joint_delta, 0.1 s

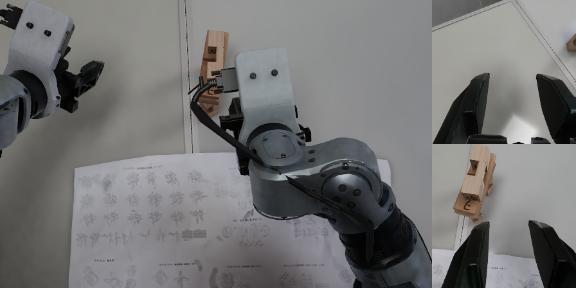R joints -63 -19 17 -5 97 68 -75, 358 -33 136, 71 15 -69, 23 -97 2, 32. L joints -55 58 -20 4 -65 58 4, 399 180 117, 72 -26 -64, -35 -94 0, 42. Camera 117 -12 708, 31 3 -95, 10 -99 0

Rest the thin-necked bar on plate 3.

R521471473466530539518501 L500500500500500500500501
